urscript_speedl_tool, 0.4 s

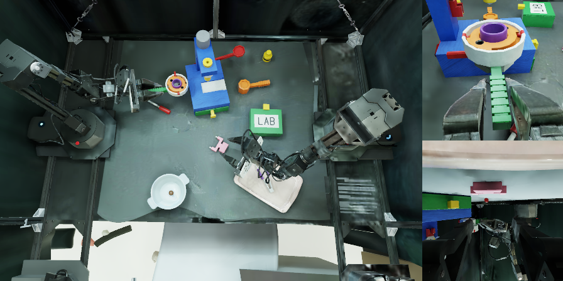R 63 926 239, -81 37 46, -50 -1 -87, 51. L -175 885 438, 95 25 19, 19 0 -98, 16. Camera 983, 1 96 27, 100 -1 0

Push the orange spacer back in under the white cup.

speedl(in_tool([-0.095, -0.038, 0.041, -0.09, 0.13, 0.00]), a=5) # right
rq_move(50) # right
speedl(in_tool([0.003, 0.002, 0.037, 0.00, 0.00, 0.00]), a=5) # left
rq_move(255) # left
